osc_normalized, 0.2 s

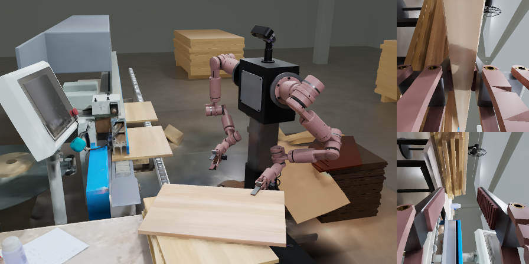R 268 39 103, 61 79 4, -3 -3 100, 44. L 253 470 144, 76 64 -2, 3 0 100, 15. Camera 935 1679 923, -32 -88 -34, -94 34 0

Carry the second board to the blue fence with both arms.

[0.008, 0.034, 0.014, -0.015, 0.014, 0.015, -0.10, -0.043, 0.036, -0.009, -0.006, 0.000, -0.154, 1.00]
